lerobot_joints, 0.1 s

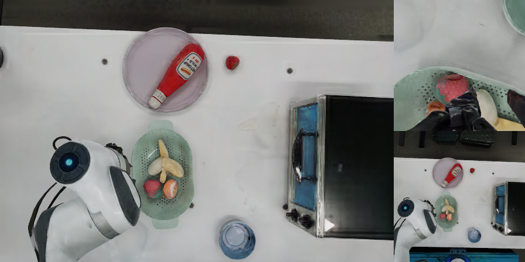R joints 1 11 23 -135 -9 136 -81, 426 180 144, -12 -6 -99, 92 37 -13, 35. Camera 509 24 1058, 4 -3 -100, 2 -100 3
{"j1.pos": 0.5, "j2.pos": 11.0, "j3.pos": 22.6, "j4.pos": -135.1, "j5.pos": -8.7, "j6.pos": 136.0, "j7.pos": -81.0, "grip.pos": 42}

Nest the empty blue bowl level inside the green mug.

{"j1.pos": -1.7, "j2.pos": 6.7, "j3.pos": 22.0, "j4.pos": -140.6, "j5.pos": -6.8, "j6.pos": 138.1, "j7.pos": -85.0, "grip.pos": 42}
